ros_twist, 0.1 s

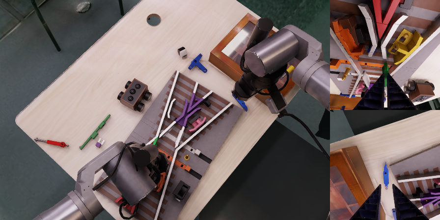R 393 -446 66, -4 0 -100, -9 100 0, 25. L 380 -127 55, 22 -26 -94, 78 63 1, 7. Camera 169 -56 1024, 29 -16 -94, -48 -88 0

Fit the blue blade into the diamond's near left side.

right_twist: {linear: {x: 0.000, y: 0.000, z: 0.000}, angular: {x: 0.00, y: 0.00, z: 0.00}}
right_gripper: {position: 0.025}
left_twist: {linear: {x: 0.002, y: -0.002, z: -0.019}, angular: {x: 0.00, y: 0.00, z: 0.00}}
left_gripper: {position: 0.004}
